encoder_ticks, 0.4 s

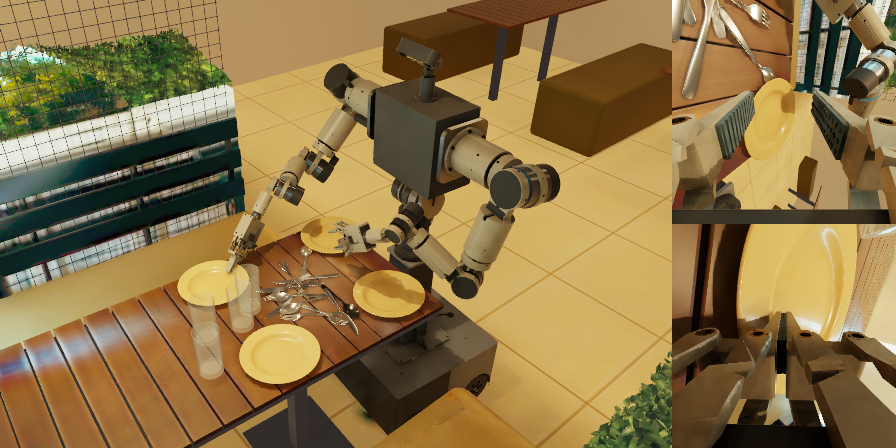R joints 136 -93 36 57 9 -47 125, 618 -205 29, 70 26 -67, 62 23 75, 0. L joints -101 -97 145 -116 -29 74 -69, 334 -5 149, 7 -84 -53, 5 -53 85, 48. Camera 1206 1304 1285, -46 -69 -56, -83 56 0
3591,990,2455,2699,2146,1509,3469,0,898,942,3700,726,1718,2895,1261,48

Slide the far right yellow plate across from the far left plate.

3545,1020,2464,2789,2120,1469,3476,0,898,942,3700,726,1718,2895,1261,50
